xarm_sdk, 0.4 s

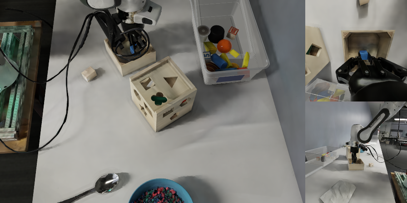R 513 6 32, 0 -1 -100, -43 90 -1, 29. Camera 533 -614 842, 3 45 -89, 100 -7 0
arm.set_servo_cartesian([512.7, 6.0, 32.1, -179.7, -0.1, -154.4])
arm.set_gripper_position(283)

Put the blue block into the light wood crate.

arm.set_servo_cartesian([512.8, 7.3, 31.8, -179.7, -0.1, -154.4])
arm.set_gripper_position(390)
